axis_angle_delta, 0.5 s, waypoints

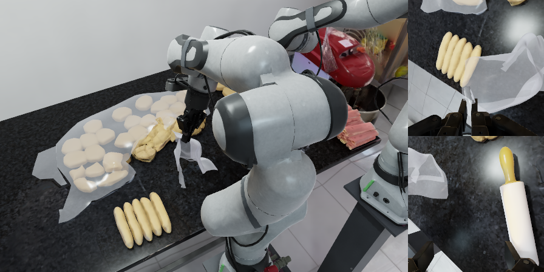R 447 -43 213, -17 41 -90, 44 -78 -44, 88. L 361 306 274, -15 40 -90, 34 -84 -43, 9. Camera -327 629 1057, 61 -34 -72, -49 -87 0

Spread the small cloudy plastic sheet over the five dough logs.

right position: 0.0 0.0 0.0; gripper: 8.8
left position: 3.1 -5.3 1.5; rotation: 0.89 0.42 0.18 12.0; gripper: 0.0
